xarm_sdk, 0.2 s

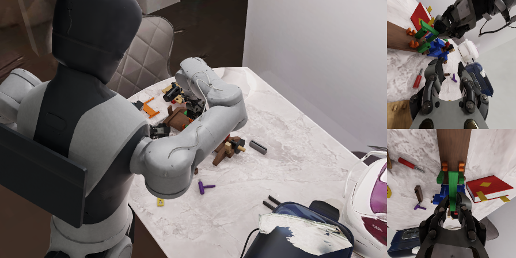R 509 -38 114, 13 -1 -99, 98 -14 13, 16. L 388 22 129, 64 -76 -3, -44 -39 81, 29. Camera -613 -669 1398, 60 35 -72, 50 -87 0
right.set_servo_cartesian([509.3, -38.0, 113.9, 172.4, -0.4, 82.1])
right.set_gripper_position(111)
left.set_servo_cartesian([387.6, 22.1, 129.2, 91.8, -35.9, 39.1])
left.set_gripper_position(205)

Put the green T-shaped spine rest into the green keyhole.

right.set_servo_cartesian([508.3, -38.6, 110.7, 172.4, -0.4, 82.1])
right.set_gripper_position(0)
left.set_servo_cartesian([387.8, 22.3, 129.1, 91.8, -36.0, 39.2])
left.set_gripper_position(208)
